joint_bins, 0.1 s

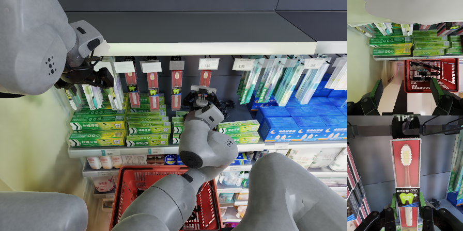R joints -60 -86 114 -163 39 210 71, 507 -160 249, 97 -26 -1, -26 -97 0, 40. L joints -4 -62 -9 -161 -4 125 -8, 345 211 377, 46 0 -89, 1 -100 0, 88. Camera -151 0 733, 73 -5 -68, -5 -100 1

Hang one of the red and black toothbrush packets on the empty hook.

123 128 127 132 126 130 128 1 128 128 128 128 128 128 128 255
